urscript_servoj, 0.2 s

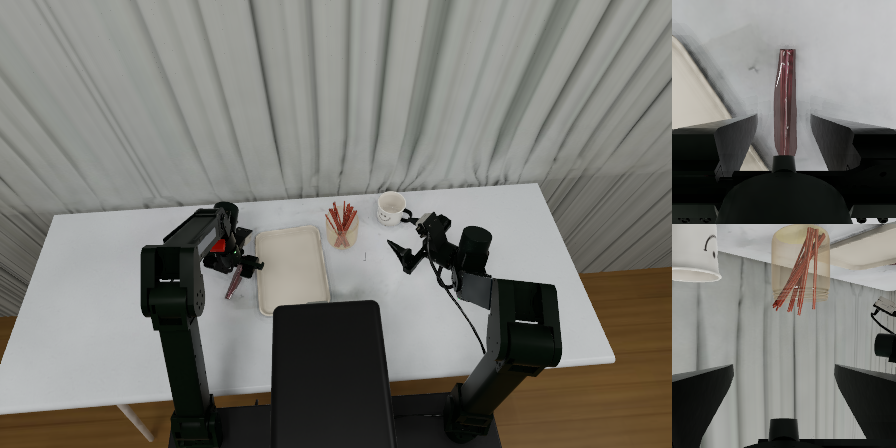R joints -11 97 40 36 -52 -20, 415 -183 169, 68 70 -22, -72 69 1, 84. L joints -3 126 87 -52 -1 16, 396 244 26, -1 0 -100, 32 95 0, 54. Camera -109 -3 1011, 55 -2 -83, -5 -100 -1
servoj([-0.1879, 1.6944, 0.6928, 0.6268, -0.9089, -0.3474]) # right
rq_move(1) # right
servoj([-0.0568, 2.1949, 1.5113, -0.9015, -0.0134, 0.2839]) # left
rq_move(90) # left

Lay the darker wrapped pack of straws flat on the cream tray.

rq_move(0) # right
servoj([-0.0553, 2.2246, 1.4888, -0.8503, -0.0132, 0.2853]) # left
rq_move(212) # left
